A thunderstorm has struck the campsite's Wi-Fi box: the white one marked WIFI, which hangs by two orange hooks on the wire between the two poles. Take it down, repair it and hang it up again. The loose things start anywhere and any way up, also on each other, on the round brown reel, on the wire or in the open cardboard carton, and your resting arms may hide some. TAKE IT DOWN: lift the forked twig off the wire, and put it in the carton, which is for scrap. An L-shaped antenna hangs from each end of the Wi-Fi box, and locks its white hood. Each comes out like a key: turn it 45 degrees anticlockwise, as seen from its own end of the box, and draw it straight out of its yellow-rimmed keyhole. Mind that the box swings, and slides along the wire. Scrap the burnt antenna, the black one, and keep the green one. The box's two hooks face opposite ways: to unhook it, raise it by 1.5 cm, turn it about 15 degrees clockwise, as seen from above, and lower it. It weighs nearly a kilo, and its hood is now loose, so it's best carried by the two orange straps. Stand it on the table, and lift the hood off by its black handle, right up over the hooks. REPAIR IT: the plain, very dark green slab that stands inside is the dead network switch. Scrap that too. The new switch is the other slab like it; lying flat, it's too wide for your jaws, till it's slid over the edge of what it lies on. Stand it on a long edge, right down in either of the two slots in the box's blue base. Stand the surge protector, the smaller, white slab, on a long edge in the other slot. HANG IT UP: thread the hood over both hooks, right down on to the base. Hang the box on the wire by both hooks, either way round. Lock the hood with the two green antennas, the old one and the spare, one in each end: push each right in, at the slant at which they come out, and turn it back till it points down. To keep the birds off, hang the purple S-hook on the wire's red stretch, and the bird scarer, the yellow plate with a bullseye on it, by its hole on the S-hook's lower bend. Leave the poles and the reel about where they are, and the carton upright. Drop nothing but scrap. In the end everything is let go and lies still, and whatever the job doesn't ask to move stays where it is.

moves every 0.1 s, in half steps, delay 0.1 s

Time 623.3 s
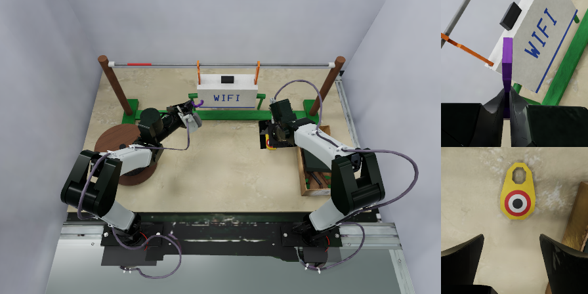C561 R551725378494587548600502508079 L473685400567498574549575457007

R515514505504508496500 L412462512487462454494
R514510503502508496500 L412462509487462452494
R513508502502506496500 L412462506488462450494
R513508499502506496500 L412462504491464447494
R513508499502506496500 L412462501494464448494
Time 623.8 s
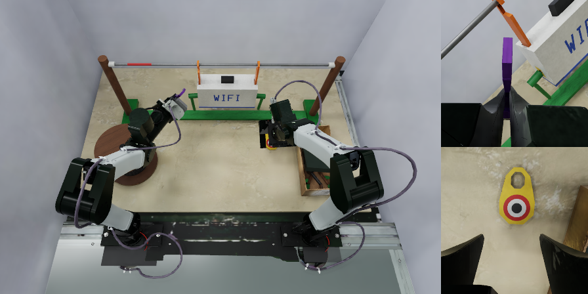C561 R551725378494587549600502508079 L459680403548491587574557465007

R513508499502506496500 L412464498496464446494
R513508499502506496500 L414462494498466446494
R513508499502506496500 L414460491501466446494
R511508500502506496500 L413460487504468446494
R510504502 L413460487506468445494
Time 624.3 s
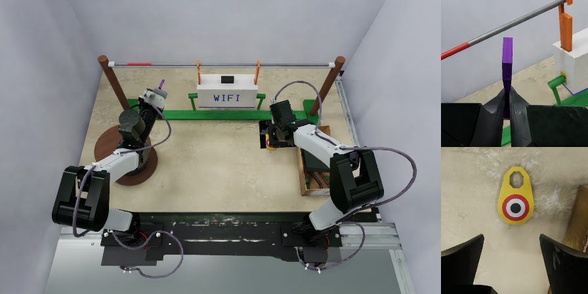C561 R552726378496587549600501507079 L445675404526484595592533480007

R506500503 L417462485508470445494
R504500502 L421462487510472446494
L433470503510476455494
L443476518508480462494
L461484534508486473494
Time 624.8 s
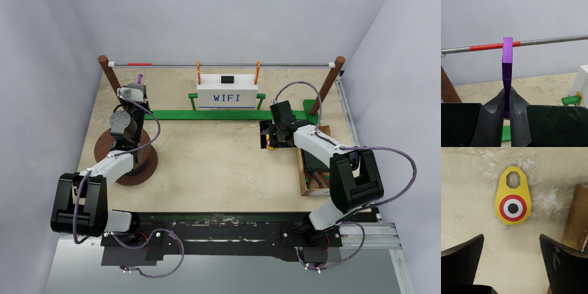C561 R552726378497587550600501506079 L434671404505478598600508496007

L475486546508492482494
L485484545509496489494
L485478531510496493494
L487472524511496495494
L487470521511496495494
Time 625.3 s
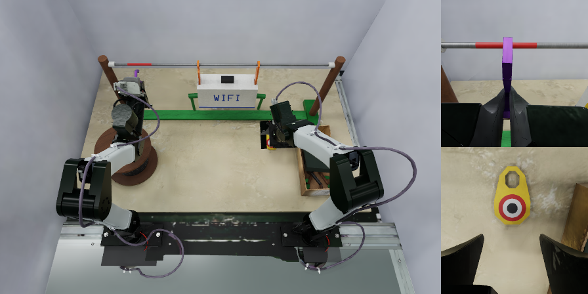C561 R553726378497587550600500505079 L432674411502480598600503499007

L488472522511498495494
L488478522509498495494
L487480518509498495494
L487480518507498496494
L488480517509498497494
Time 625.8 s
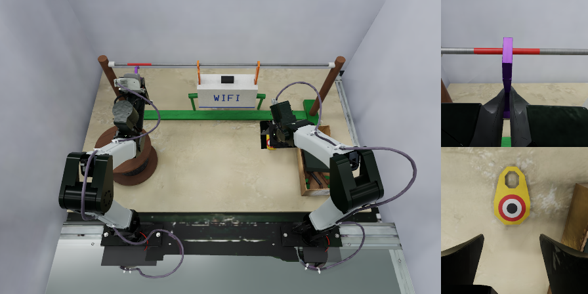C561 R553726378497587550600500505079 L432673414501479598600502499007

L488478514509498497494
L490480510509498497494
L489478505509498497494
L490476504509498497494
L490476504509498497494
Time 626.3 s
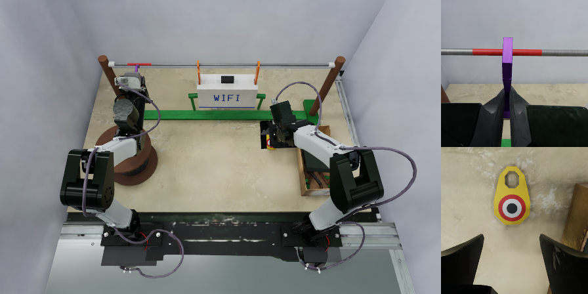C561 R553726378497587550600500505079 L432674415501479598600502499007

L490476504509498497494
L490476504509498497494
L490476504509498497494
L490476504509498497494
L490476504509498497494
L490480504507498496494
L493488501
L497498500
hold
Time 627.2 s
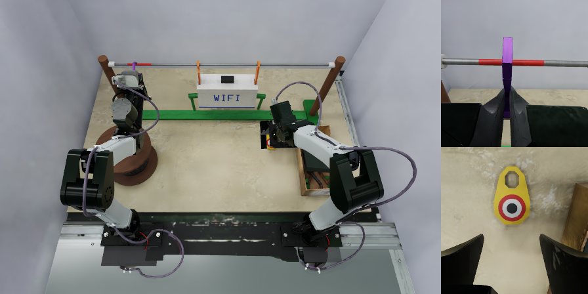C561 R553726378497587550600500505079 L431670416500475597600501500007

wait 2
L499504501
L498504504
L498502507
L497500514
L495496521
L495500527497500497494
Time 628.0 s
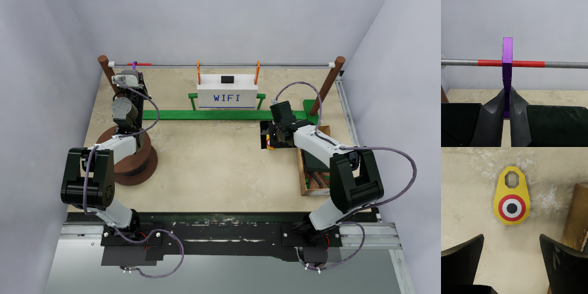C561 R553726378497587550600500505079 L430670418500475597600500500007

L496508528
L499518528
L501526527
L501532521
L501526516
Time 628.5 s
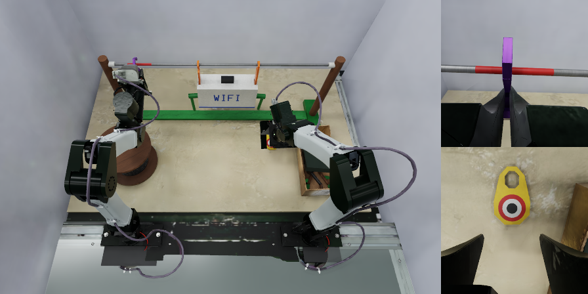C561 R553726378497587550600500505079 L430673423499477597600499501007

L501514510
L501508507
L500506506
L501508504
L501508504
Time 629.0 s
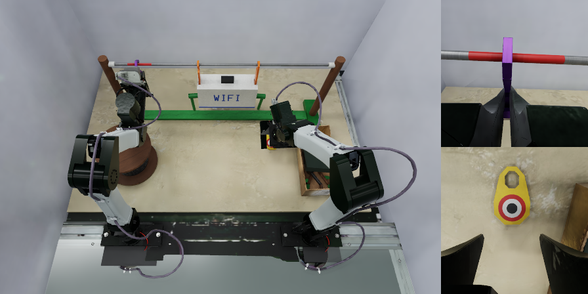C561 R553726378497587550600500505079 L430677425499477597600499501007

L501508501
L503504500
hold
L501504499
L501506499
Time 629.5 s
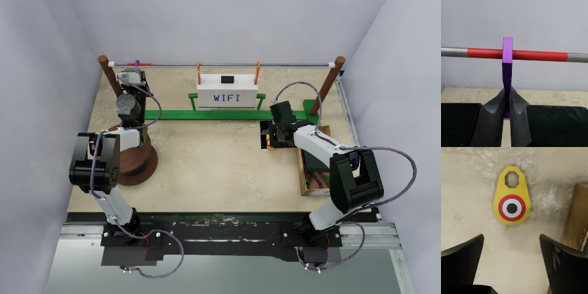C561 R553726378497587550600500505079 L430677425499476597600499501007

L501506499
L501506499
L501508499
L501508499
L501508499
L501508499
L501508499
L501508499
L501508499
L501508499
L501506499
L501506499
L501506499
L501506499
L501506499
L501506499
L501506499
L501506499
L501506499
L501504499
hold
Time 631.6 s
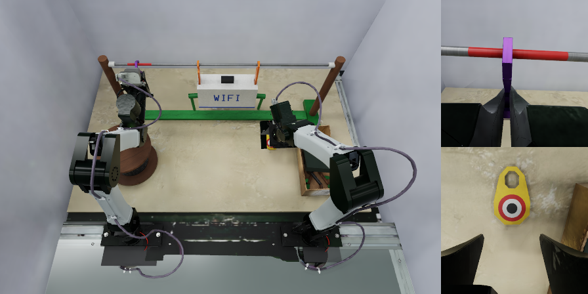C561 R553726378497587550600500505079 L430677425499476597600499501007

hold
R500504503 L500502500499500501528
R500508506 L501504499499500501528
R500520514 L500504494499500501524
R497532520501500499500 L502506490
R497542523 L501506477
R498550521 L501500466
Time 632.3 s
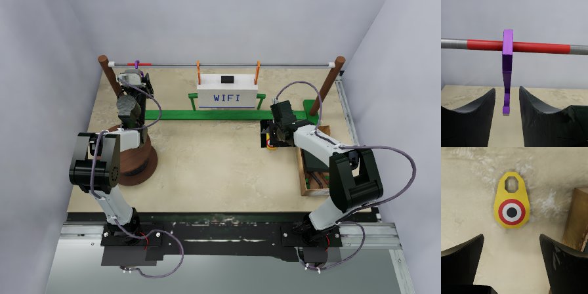C561 R552728381497586551600501504079 L429680424499478598600499501034

R498544518 L501494458
R500534517 L501476455508500500500
R498526513 L502460459513500499500
R500522508 L502456465514500500500
R501522507 L504462469513500499500
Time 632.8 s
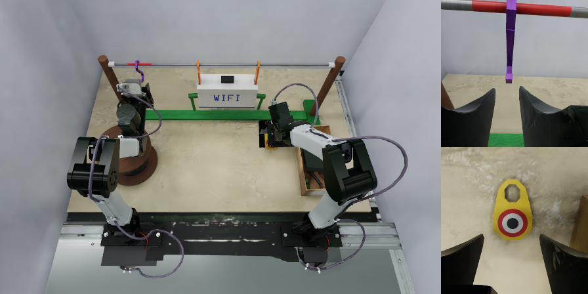C561 R552732383497586552600501504079 L429684417499481598600499501034

R501522504 L504468472511500500500
R501524504 L503470475510500499500
R501522501 L503466477510500499500
R500522503 L505466479510500499500
R501522501 L505466479510500499500
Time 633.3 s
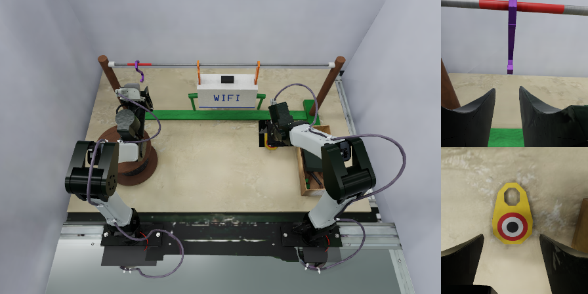C561 R552733384497585552600501503079 L429685413499480598600499501034

R500520500 L503468483508500500500
R500520500 L505468487508500500500
R501518499 L504468490508500500500
R501518499496498496500 L506470492508500500500
R501518499496498496500 L504470493508500500500
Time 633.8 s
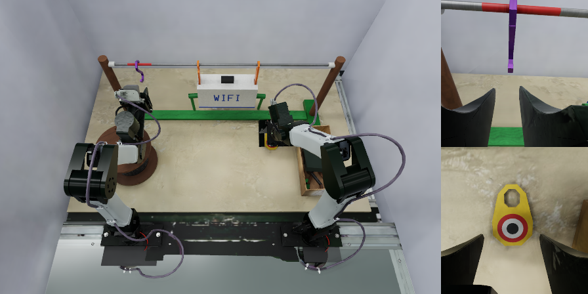C561 R552733384497585552600501503079 L429685412499479598600499501034

R501518499496498496500 L504470493508500500500
R501518499496498496500 L504470493507500499500
R501518499496498496500 L504472493507500499500
R501516499 L504472493506500500500
R500508500 L504472493506500500500
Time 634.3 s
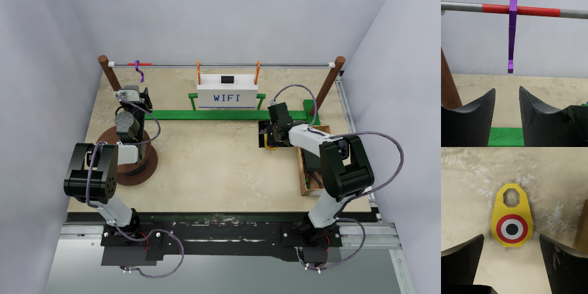C561 R552735384498586550600500503079 L429684412499479598600499501034

L504472493506500500500
L504474493506500500500
L504476493506500500500
L503480494
L503486497
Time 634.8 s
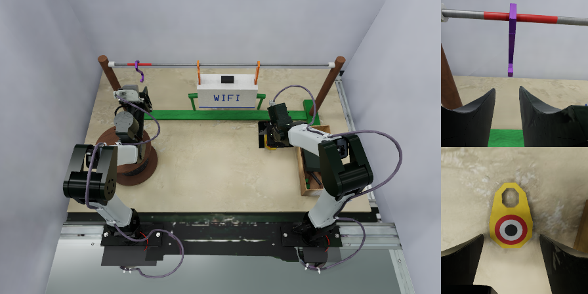C561 R553736384499586550600499504079 L429682412499477597600499501034

L503488497
L503488497
L502488496
L503488497
L503488497
L503486497
L500488497
L500488497
L500488497
L503488497
R500498500500500500460 L503488497
R499498501500500500460 L503488497
R499498501500500500460 L500488497
R499498501500500500460 L500488497
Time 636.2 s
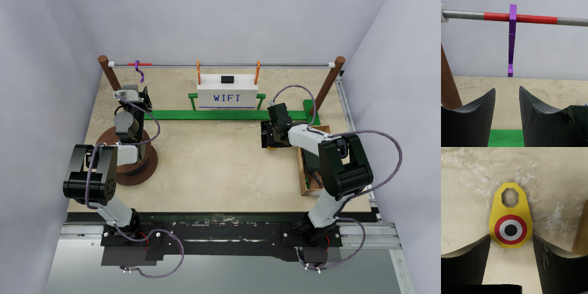C561 R553736384499586550600499504059 L429682412499477597600499501034

R500498500500500500460 L500488497
R499498501500500500460 L500488497
L500488497
L500490497
L501494499
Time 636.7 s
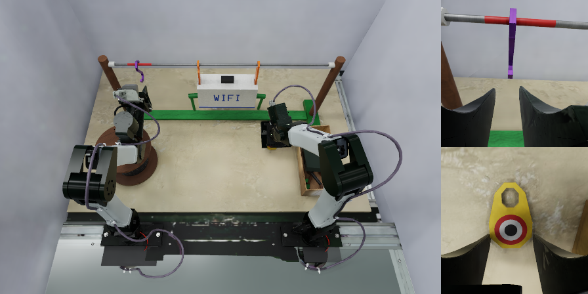C561 R553736384499586550600499504059 L429681411499476597600499501034

hold
hold
hold
hold
hold
hold
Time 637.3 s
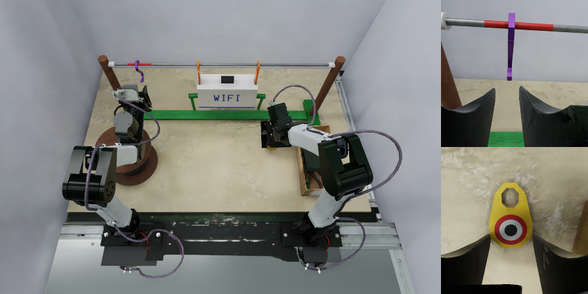C561 R553736384499586550600499504059 L429680411499476597600499501034

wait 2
R501494499 L504500496499502496500
R500490497 L509498492499504493500
R499470493 L525494479495512483500
R496452490 L538490467494518473500
R490428484501498504490 L551490455491526464508
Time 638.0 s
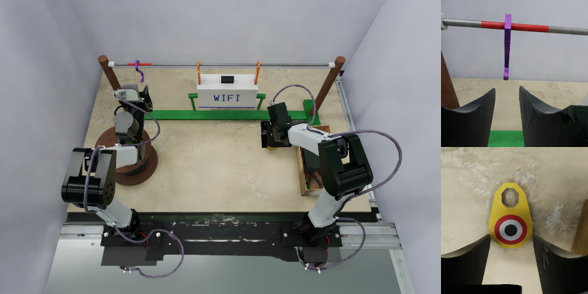C561 R553735384500587549600498504059 L431679409501477597600495498034

R482406478503496509490 L559492452488530459508
R470394474500492520490 L563500451485532456509
R458396468495486530490 L568506452483536456500
R463430469492488527490 L552514467484528466500
R456438462486484532490 L550516469484528466505
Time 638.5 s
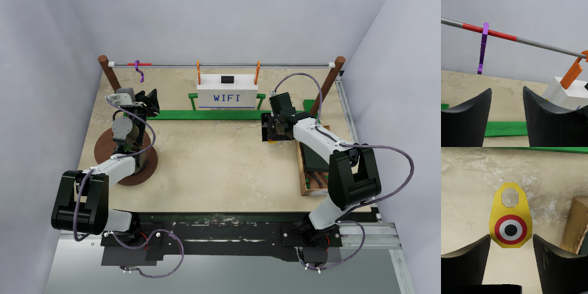C561 R549718383491586551599506509059 L441673400510477597594472483044

R450438459484480538490 L553514466482530464505
R454442466486482535490 L549516470484526471500
R447428468489480541490 L552506464487528469500
R446422466489478544490 L555504462487530466500
R453430468491482539490 L547512469487526471500
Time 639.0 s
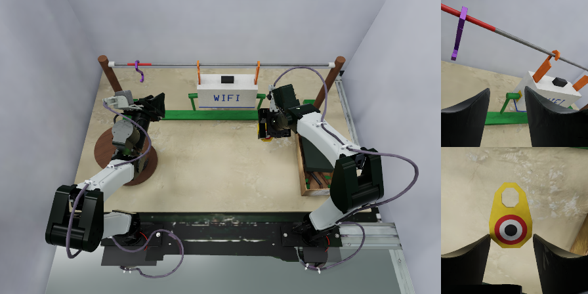C561 R541710379473587542596522517059 L449672394519480596585454474049

R448422466491480542490 L552508464487528469507
R444418462489478544490 L555504462487528466507
R453426465491480539490 L546508467487526471505
R448418466491478542490 L550504463487526469500
R444418462488476545490 L549502462487528466500
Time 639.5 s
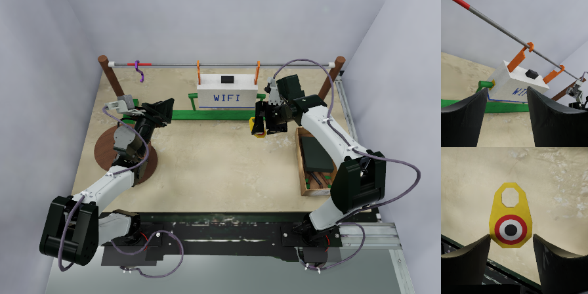C561 R533699377453581535588541524059 L457670387528479594572439465056

R453428465489478541490 L546508467487524471500
R447424465489476544490 L548504463487526469508
R446426461485476545490 L549500462485528467508
R453436465485478539490 L543504467487524471506
R448430466483476543490 L546500464488526470500
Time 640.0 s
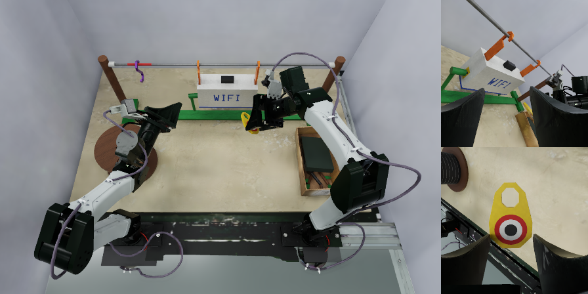C561 R525686374434571526575558532059 L466668380537478590553426460063

R444426462481474546490 L549500462488528467500
R453436465482478542490 L542502468489524471500
R447426462482476545490 L545492463491526467507
R446418458482474548490 L545484460491526464507
R451428463483478541490 L538484464495522469505
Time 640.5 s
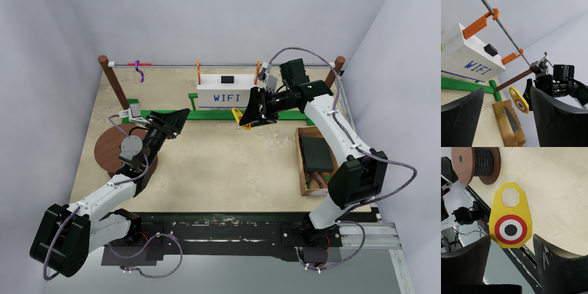C561 R518677371420558515560572535059 L474668374545477586535415460070

R449422461482474545490 L541482461494522467505
R442416456482472548490 L541480461494522464500
R449424461483474543490 L535482467495518469500
R447418462485474545490 L536482466494520464500
R453414465488474545490 L536484468492520463500
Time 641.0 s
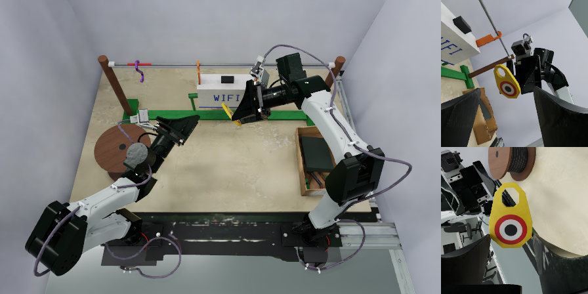C561 R510667368410543504542584534059 L483664365553471580513410459074

R461426471491476539490 L529490475492516469500
R470436474494478534490 L532490475491518470507
R478448477494482528490 L526486481492514472507
R482454478494484525490 L527486482492514472505
R485462478495484521490 L522492488493512479500
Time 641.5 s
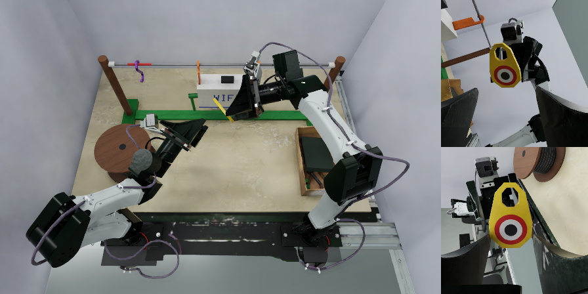C561 R505659366405530497528590533059 L490662360557466575493407463081

R491470479495486515490 L517490498496508482500
R493478479495486513490 L514488503499504484500
R495480480497488511490 L518488505498504486500
R496482482497488511490 L518486505499506487500
R496480482497488511490 L513478505500504489500
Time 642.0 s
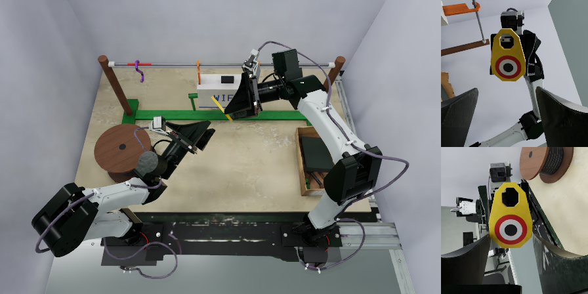C561 R504658366404528496525591533059 L493663359558465574486407467081

R496480482497488511490 L512474510503502489500
R496480482497488511490 L514470514503502492500
R496480482497488511490 L514474514503502492500
R496480482497488511490 L510478513503502494500
R496480482497488511490 L505484509
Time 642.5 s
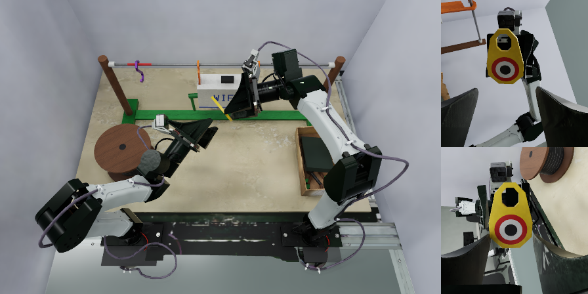C561 R504658366404528495525591532059 L495661360557464574483407467081

R498482483498490510490 L504486507
R499486487500492508490 L504486507
R500490492500496506490 L504486507
R500494494 L504486507
R500496494 L506486506
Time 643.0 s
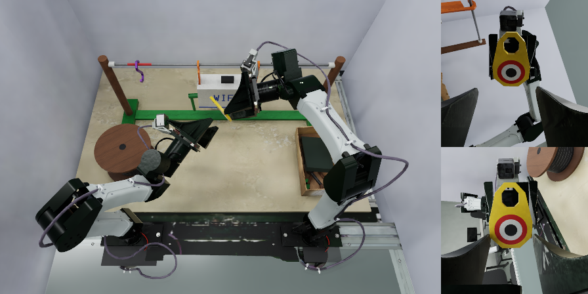C561 R504656364403524492520592532059 L495661360557464573483407467081

R500498494 L506488506
R502498493 L504494504
R502500493 L501494501
R502500493 L501494501
R502500493 L501494501
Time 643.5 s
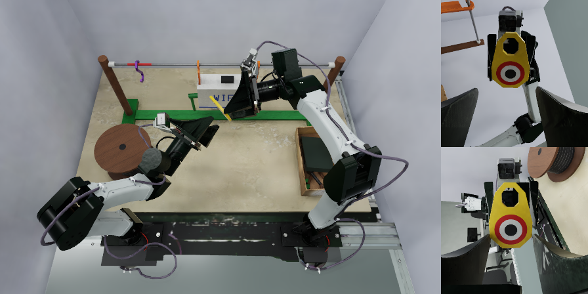C561 R504656364403524492520592532059 L495660360557463573482407467081

R502500493 L501494501
R502500493 L501494501
R502500493 L501494501
R503502494 L501494501
R503502494 L501494501
R503502494
R502502496
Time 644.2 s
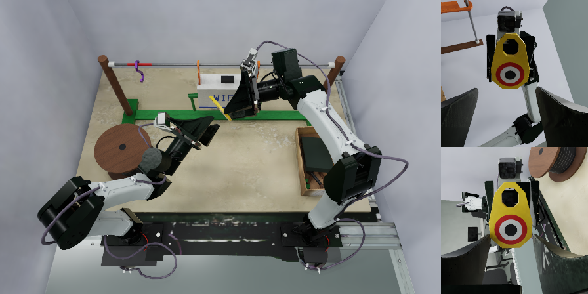C561 R503655364403523491519593533059 L496659361557462573482408467081

R502502496
R502502496
R502500496
R502500496
R502500496
R502500496
R502500496 L503498506
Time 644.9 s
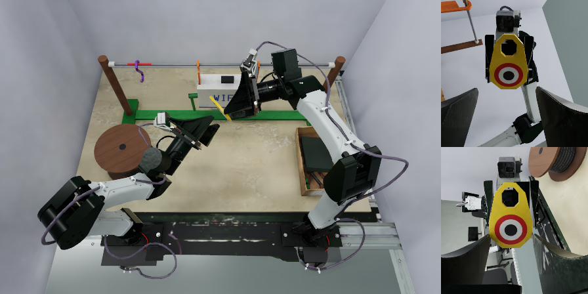C561 R503656364403523491519593532059 L496659361557462573481408466081

R502500496 L505494511499498499500
R502500496 L512488522
R502498496 L515486527497496500500
R503496497 L515488527
R503494497 L512496527496496501500
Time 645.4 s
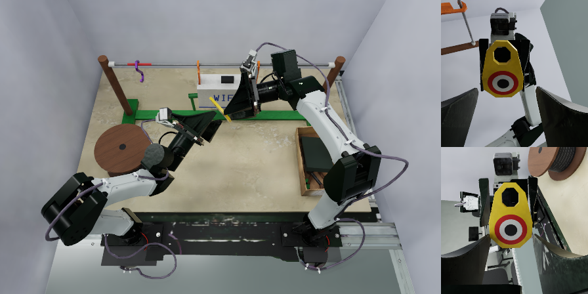C561 R503657364403523491519593532059 L498655363556460572480409465081

R503494497 L511504526494496503500
R503494497 L511510526493496504500
R502494493 L511506523493496504500
R499496490 L511504520493496504500
R496496487 L511504520494496503500
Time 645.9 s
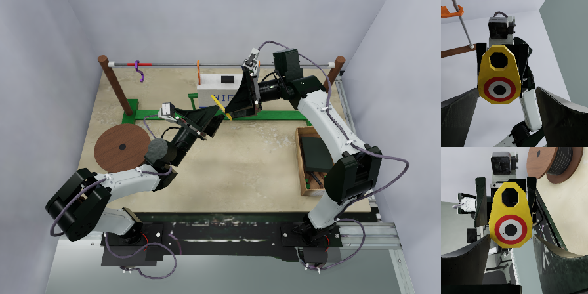C561 R504656366403523493520592533059 L499654366556460573480408465081

R495498486 L511504523494496503500
R493500484496494498490 L511504520494496503500
R492498480494492500490 L508504517494496503500
R491498476493490501490 L505504511
R491496476493490501490 L505504511
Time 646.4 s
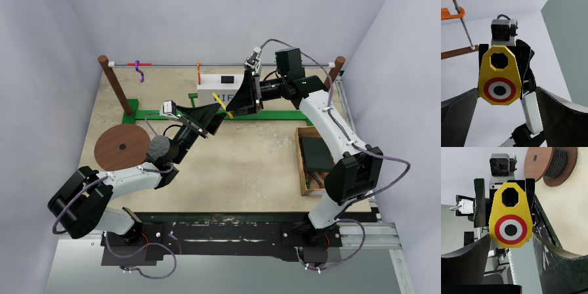C561 R505656367403524496521591535059 L500654368556461573481408466081

R491496476493490501490 L504504510
R491496476493490501490 L504504510
R491498476493490501490 L504504510
R491496476493490501490 L504504510
R491498476493490501490 L503504509
R491496476493490501490 L503506506
R491496476493490501490 L497510500
R491496476493490501490 L493514496
R491496476493490501490 L492514494
R491496476493490501490 L490518490496496501506
R491496476493490501490 L486520486496496501506
R492496477493492501490 L485524484496496501505
R493496481493492501490 L485526487496496504500
R498494486494494503490 L488526490496496504500
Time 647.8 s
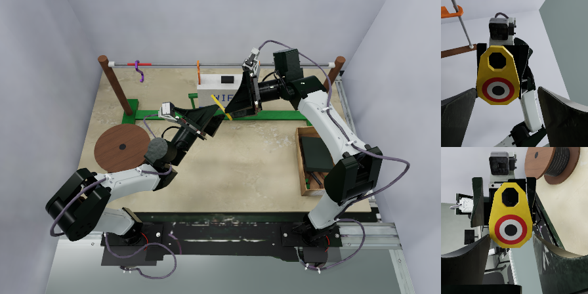C561 R504657365403524494521592534059 L499654366556460572479409465086

R499494490496496501490 L492526494494496506500
R500494494 L494524497494496506500
R507496513 L494524497494496506500
R512498527506510500490 L494524497494496506500
R512498530507510499490 L494524497493496504500
